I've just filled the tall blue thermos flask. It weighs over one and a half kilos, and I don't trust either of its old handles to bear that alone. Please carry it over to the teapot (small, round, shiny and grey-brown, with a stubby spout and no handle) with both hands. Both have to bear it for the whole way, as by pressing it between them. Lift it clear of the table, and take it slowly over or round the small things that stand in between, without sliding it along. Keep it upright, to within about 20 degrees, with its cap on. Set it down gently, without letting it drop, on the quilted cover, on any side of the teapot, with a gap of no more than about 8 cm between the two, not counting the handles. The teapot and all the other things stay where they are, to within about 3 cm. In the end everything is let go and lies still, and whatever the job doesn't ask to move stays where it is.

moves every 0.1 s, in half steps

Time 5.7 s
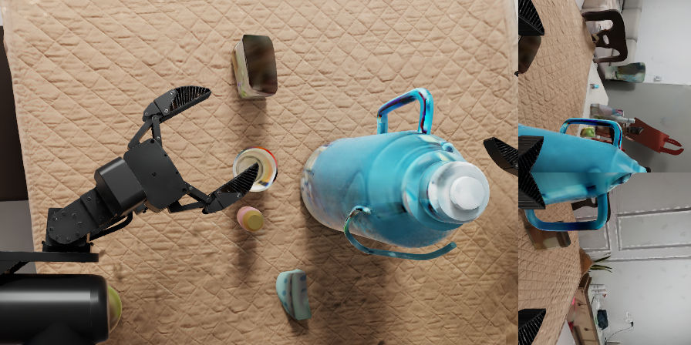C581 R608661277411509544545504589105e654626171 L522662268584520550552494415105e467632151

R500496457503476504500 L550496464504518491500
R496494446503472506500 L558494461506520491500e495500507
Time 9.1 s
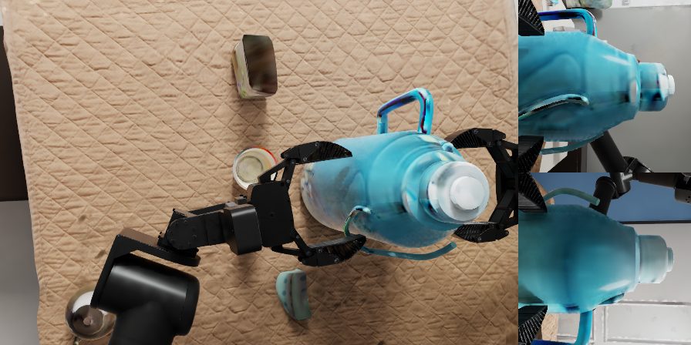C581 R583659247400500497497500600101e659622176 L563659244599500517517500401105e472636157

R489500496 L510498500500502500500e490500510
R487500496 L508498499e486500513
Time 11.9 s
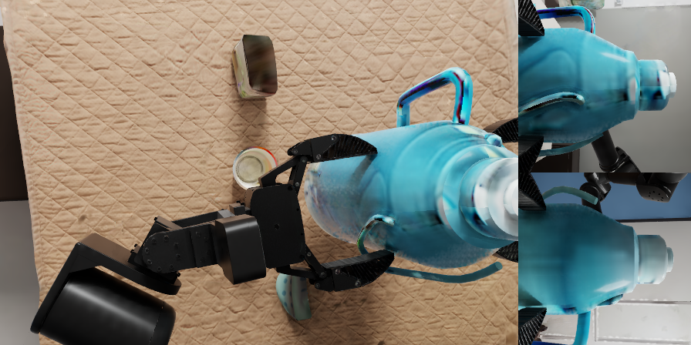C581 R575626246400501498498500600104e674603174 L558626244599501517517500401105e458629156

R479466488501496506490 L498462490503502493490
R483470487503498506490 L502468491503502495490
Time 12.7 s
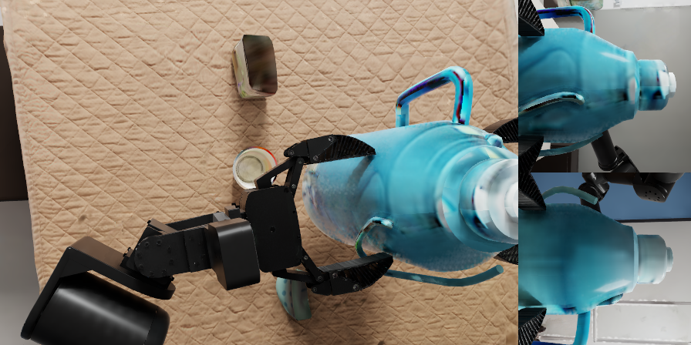C581 R574624246400500498498501600104e674602174 L557624244599501517517500401105e457628155

R490482488 L509480492503504493490
R488482488 L509478492503504493490
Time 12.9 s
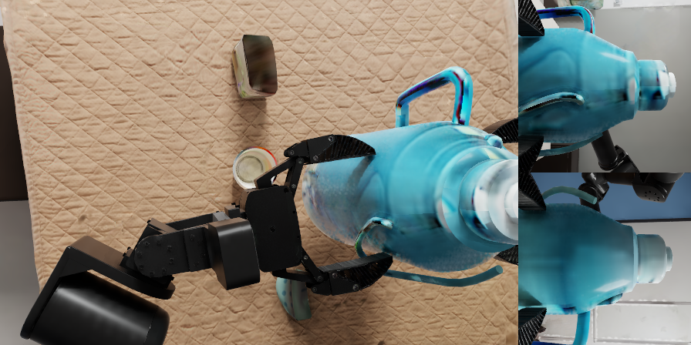C581 R574624246400500497497501600104e674602174 L557624244599501517517500401105e457628156

R488482490 L509480492503502493490
R490482490 L509480492
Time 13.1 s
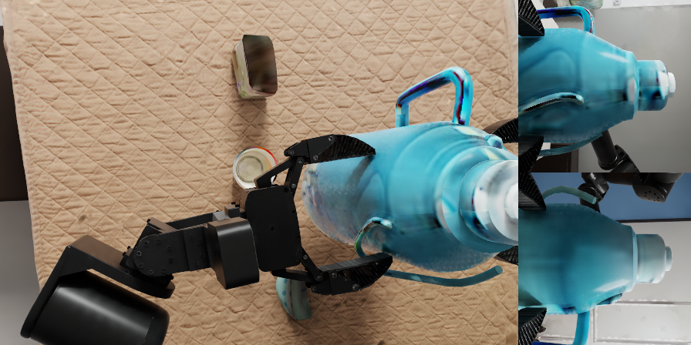C581 R574624246400500497497501600104e674602174 L557624244599501517517500401105e457628156

R490484490 L509480492
R488484490 L509480492
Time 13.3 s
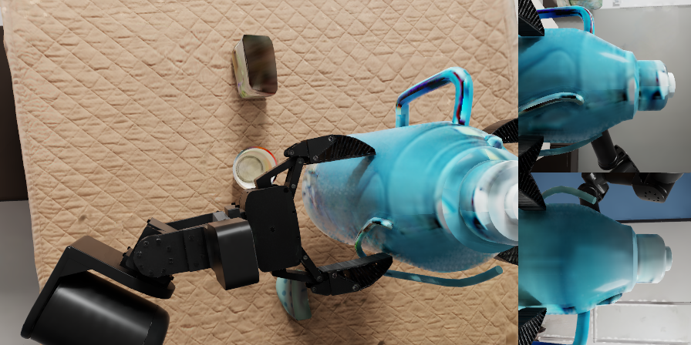C581 R574624246400500497497501600104e674602175 L557624244599501517517500401105e457628155

R488484490 L509480492
R484484489 L504480491
R479484488503496504490 L498478490501500496490
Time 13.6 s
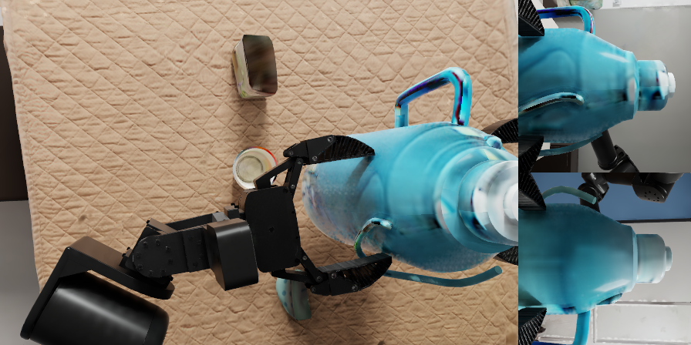C581 R574624246400500497497501600104e674602175 L556625244599501517517500401105e457628155

R471482487503494504490 L490478490
R465480488503492506490 L486478488503498495490
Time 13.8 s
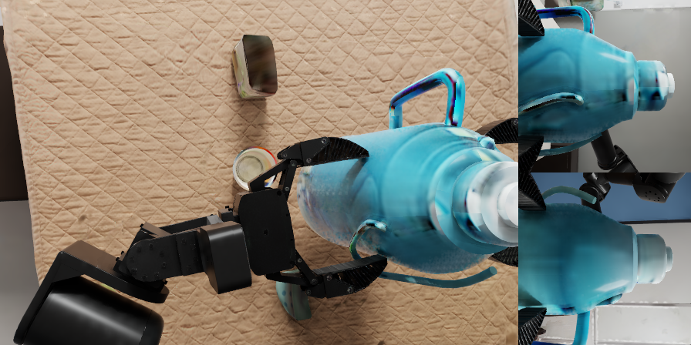C581 R572624246400501496496501600104e674603175 L554624243598501518518500402105e456627153

R455480486503490506490 L475480486503494495490
R446480486503488506490 L467480486503492495490
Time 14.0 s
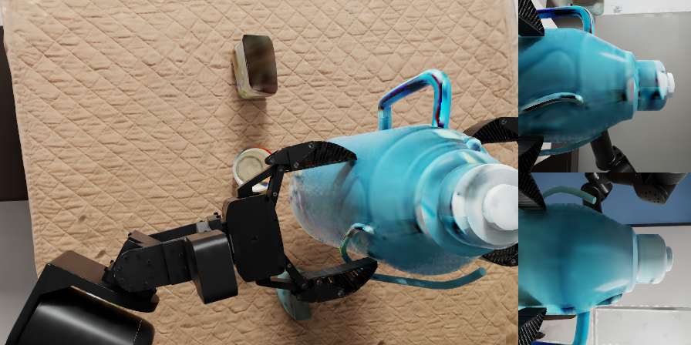C581 R568625245400501493493501600104e672606177 L551625243598501521521500402105e455625150

R434480484503486506490 L454478484503492495490
R426478483501486508490 L448478483503490495490
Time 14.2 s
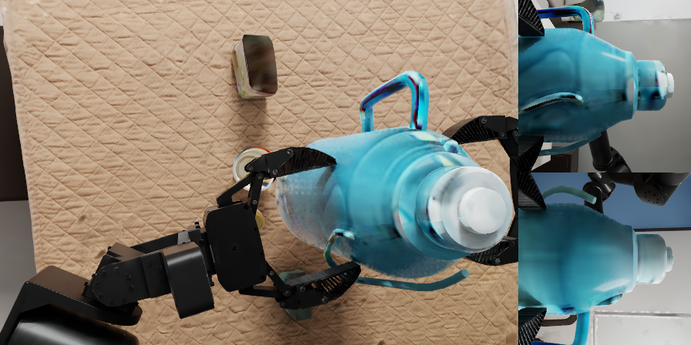C581 R564625245400501491491501600104e670609179 L547625242597501523523500403105e454622147

R421478482501484508490 L444480482503488495490
R419478481503482506490 L442480482503488495490
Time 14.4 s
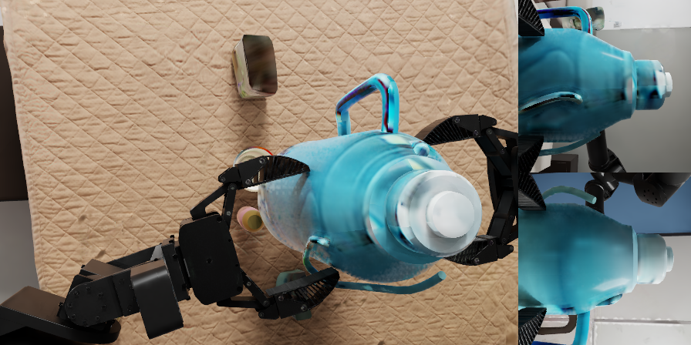C581 R556625245401501486486501599104e666614183 L539624240596501529529500404105e454618140

R417476481503482507490 L440480483503488495490
R417476479503482507490 L440482483503488495490
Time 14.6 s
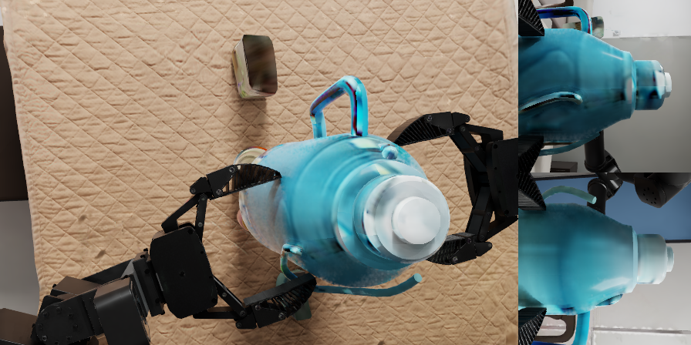C581 R551625244402501482482501598104e663617186 L534624240595501532532500405105e454615136

R417476479501482508490 L440484483501488496490
R416478477501482506490 L440486483502488498490
